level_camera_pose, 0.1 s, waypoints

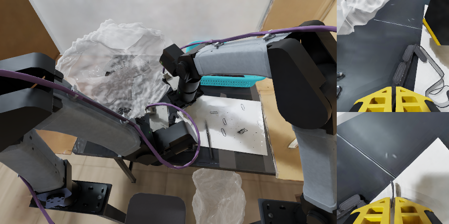R 21 537 404, -12 97 19, 83 -1 56, 1. L -36 539 316, 7 64 77, 99 -16 4, 0. Camera 561, -4 82 58, 100 5 0
R505634351488597519583499556001 L491635329507564577599484504000

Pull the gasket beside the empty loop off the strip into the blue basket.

R505633352486597520583500555000 L491635329508564576599484503000
